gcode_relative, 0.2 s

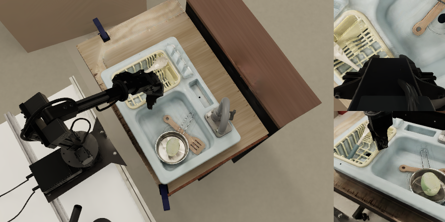R 258 27 116, 16 8 -98, -60 -79 -16, 30. Camera 110 -278 1031, 16 25 -96, 84 -54 0

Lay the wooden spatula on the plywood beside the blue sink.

G91 G1 X1.6 Y-19.6 Z-1.3 A-0.1 B1.3 C-7.3 S31.0
